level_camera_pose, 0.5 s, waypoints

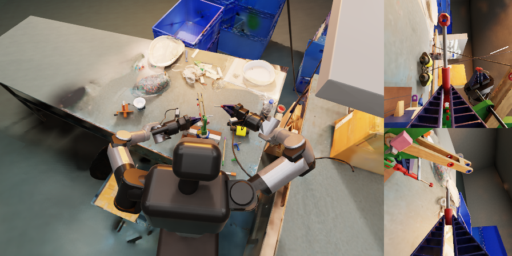R 198 985 691, -76 24 60, 2 -92 39, 13. L 66 1089 678, 91 1 42, 1 -100 0, 13. Camera 1221, 1 87 49, 100 -1 0
R550746423424524560502408539013 L517772419591501542501400500013

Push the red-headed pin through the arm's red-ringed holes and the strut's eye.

R545745425420526554495407537000 L517772419591501542501400500000
